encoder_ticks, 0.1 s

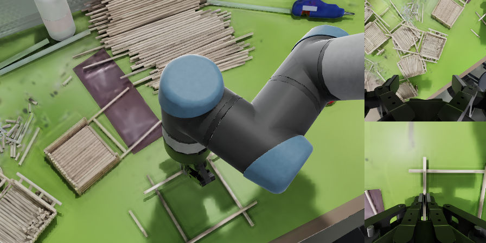R joints -153 -84 136 -143 -90 111, 286 -17 40, 0 0 -100, -100 -10 0, 4. L joints -203 -117 117 -89 -89 18, 325 322 306, -2 3 -100, -66 -75 -1, 85. Camera 52 106 792, 38 -18 -91, -43 -90 0
304,1098,3596,424,1024,3313,4,-261,722,3375,1041,1034,2257,85

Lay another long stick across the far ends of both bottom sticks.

304,1117,3602,400,1024,3313,0,-261,722,3375,1041,1034,2257,85
